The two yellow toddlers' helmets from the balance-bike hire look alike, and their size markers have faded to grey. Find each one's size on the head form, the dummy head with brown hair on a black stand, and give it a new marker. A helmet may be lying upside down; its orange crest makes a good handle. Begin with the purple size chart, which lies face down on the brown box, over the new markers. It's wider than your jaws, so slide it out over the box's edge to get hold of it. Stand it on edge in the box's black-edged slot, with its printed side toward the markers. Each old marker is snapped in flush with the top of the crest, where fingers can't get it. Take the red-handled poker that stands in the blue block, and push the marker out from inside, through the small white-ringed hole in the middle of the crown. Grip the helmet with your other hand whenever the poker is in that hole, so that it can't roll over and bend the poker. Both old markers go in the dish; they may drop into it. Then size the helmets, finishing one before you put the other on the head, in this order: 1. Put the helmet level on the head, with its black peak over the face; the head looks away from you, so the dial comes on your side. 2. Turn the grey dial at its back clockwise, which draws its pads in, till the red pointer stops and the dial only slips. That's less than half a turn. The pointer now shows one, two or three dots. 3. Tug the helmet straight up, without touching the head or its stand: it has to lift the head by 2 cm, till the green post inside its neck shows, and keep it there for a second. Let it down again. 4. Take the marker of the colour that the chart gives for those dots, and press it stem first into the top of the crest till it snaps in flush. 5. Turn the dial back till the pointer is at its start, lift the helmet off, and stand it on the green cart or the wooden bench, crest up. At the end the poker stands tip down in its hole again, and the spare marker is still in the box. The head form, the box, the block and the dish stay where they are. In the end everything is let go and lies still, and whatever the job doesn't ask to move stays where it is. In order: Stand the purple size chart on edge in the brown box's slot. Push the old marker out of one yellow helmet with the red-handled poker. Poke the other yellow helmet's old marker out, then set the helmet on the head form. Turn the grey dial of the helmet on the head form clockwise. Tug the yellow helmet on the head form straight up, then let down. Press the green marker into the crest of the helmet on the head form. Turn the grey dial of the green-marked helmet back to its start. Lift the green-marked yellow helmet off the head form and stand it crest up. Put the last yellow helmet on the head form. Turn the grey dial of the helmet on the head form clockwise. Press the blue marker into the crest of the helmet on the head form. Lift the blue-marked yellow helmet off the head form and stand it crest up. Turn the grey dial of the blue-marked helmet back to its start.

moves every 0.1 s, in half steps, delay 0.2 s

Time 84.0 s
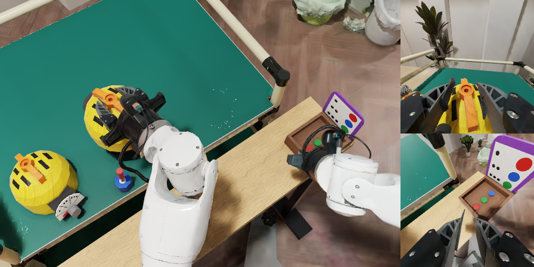C564 R567732350496585553599509493026e639674280 L453685360437531571575499567044e479695242

R518540502493498496500 L432550439488504493500
R509528501 L404564443487506490500
R503516499 L381574438485504491500
R500506500 L384572437485504491500
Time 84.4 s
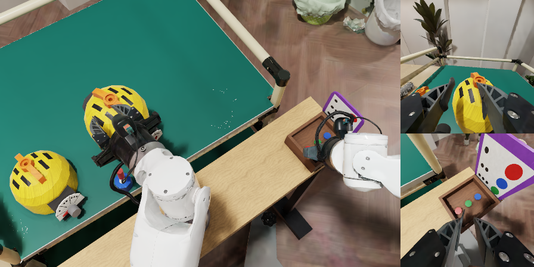C564 R577737354501589546600500497026e642667284 L447687349441534573577497564044e475698232

L382572436485504491500
Re504488509 L383574435486504489500
Re504484509 L390570439486504489500
R504502498 L399568442485502491500
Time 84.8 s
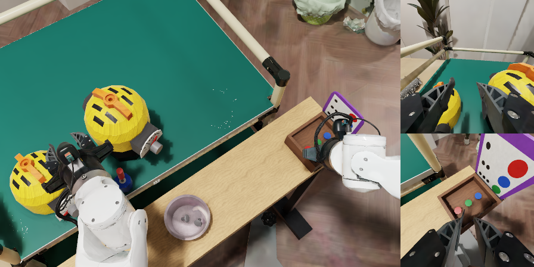C564 R576738354501589546600500497026e642667284 L425698338447543573580496560044e463697218

R502504497 L429554456487502494500
L454542467490500494500
L481530481493500496500
L491524488495500497500
